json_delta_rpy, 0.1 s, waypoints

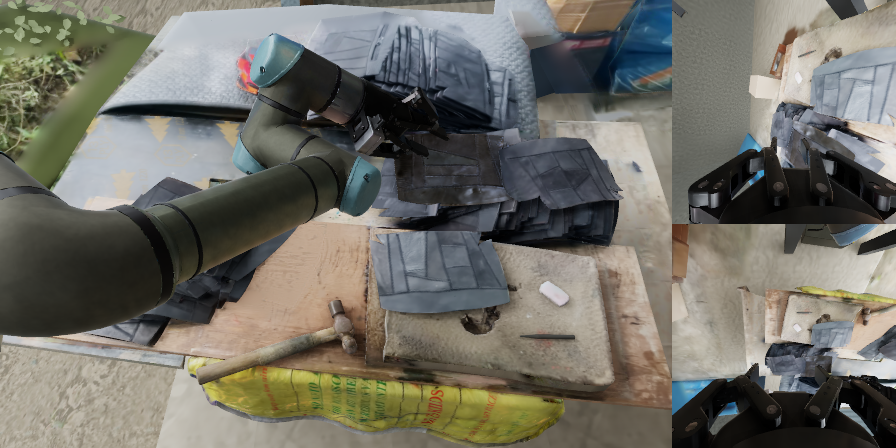R 371 -442 412, 47 1 -88, 1 100 1, 88. L 651 -134 253, 11 -80 -59, -8 58 -81, 40. Camera -1 6 854, 62 2 -78, 1 -100 -2

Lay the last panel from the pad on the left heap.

{"left": {"position": {"x": -40.9, "y": 69.5, "z": -110.0}, "rotation": {"roll": 0.3, "pitch": 0.1, "yaw": -0.2}}}
